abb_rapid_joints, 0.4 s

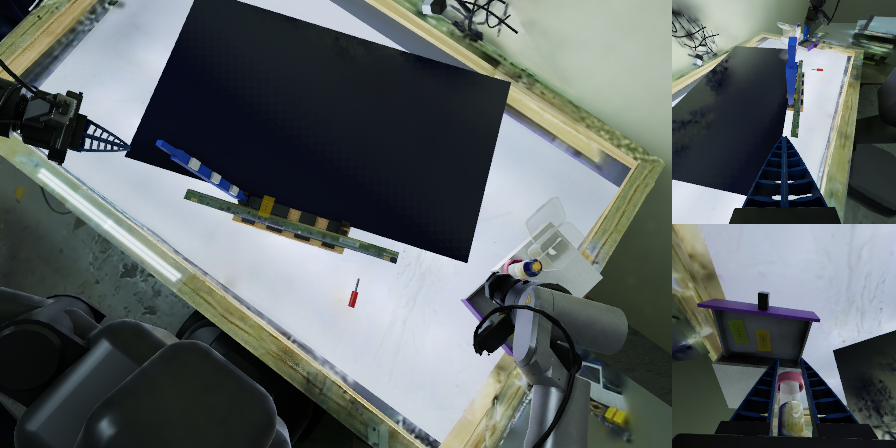R joints -103 -75 97 -74 73 -71 -64, 499 -336 68, 18 1 -98, 8 100 2, 29. L joints 78 89 69 -91 -13 -80 5, 271 396 186, 41 -75 -53, -88 -48 1, 0. Camera 249 -66 927, 18 9 -98, 60 -80 4
T_ROB_R: MoveAbsJ [-103.1,-75.1,96.6,-74.0,72.8,-71.4,-64.4], vmax, fine, tool0;
T_ROB_R: g_MoveTo 29.3;
T_ROB_L: MoveAbsJ [77.7,89.2,69.1,-90.6,-13.5,-79.7,5.3], vmax, fine, tool0;
T_ROB_L: g_MoveTo 0.0;

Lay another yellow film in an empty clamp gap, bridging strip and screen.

T_ROB_R: MoveAbsJ [-100.6,-74.8,96.9,-65.6,71.9,-71.6,-70.0], vmax, fine, tool0;
T_ROB_R: g_MoveTo 28.9;
